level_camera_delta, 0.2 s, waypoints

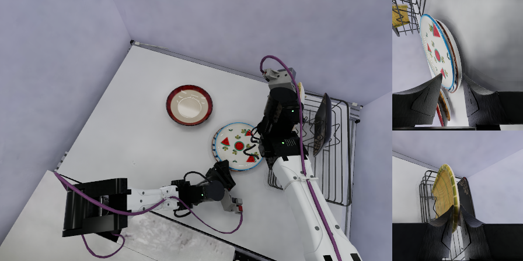R 313 506 267, 66 28 70, 65 -68 -34, 11. L 105 716 110, 74 51 43, -33 84 -44, 40. Camera 748, -1 94 34, 100 1 0

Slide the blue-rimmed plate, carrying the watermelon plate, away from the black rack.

R508516494498496509489 L505497505499500498501
